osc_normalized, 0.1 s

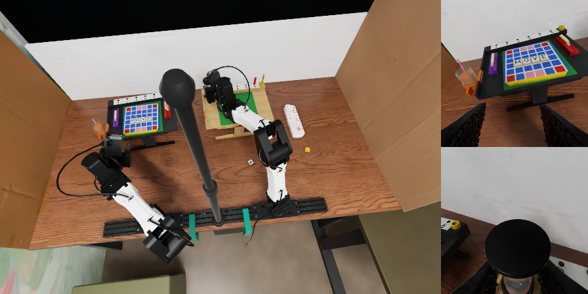R 548 -14 252, 88 39 -29, 40 -91 0, 34. L 270 362 256, 94 5 -34, -4 -97 -25, 52. Camera -194 -10 1011, 48 -3 -88, -10 -99 -2

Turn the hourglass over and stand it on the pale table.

[-0.002, 0.002, -0.001, 0.000, 0.000, 0.000, 0.51, -0.049, 0.018, -0.046, -0.086, 0.026, 0.079, -0.11]
